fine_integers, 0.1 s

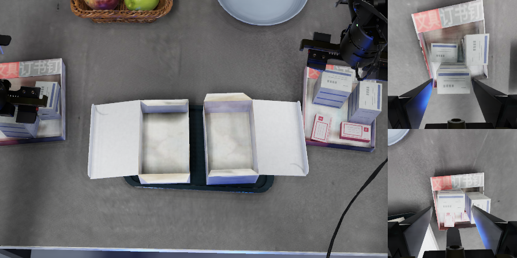R 412 -262 107, 13 -3 -99, -19 -98 1, 67. L 342 310 74, 12 -1 -99, -8 -100 0, 66. Camera 2 -6 858, 37 0 -93, 1 -100 0
41247,-26171,10674,31012,-2992,2015,6656,34246,30957,7409,31280,-1302,1840,6643

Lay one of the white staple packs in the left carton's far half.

41256,-26179,10689,31021,-2972,2025,6582,34297,30899,7385,31283,-1270,1824,4034
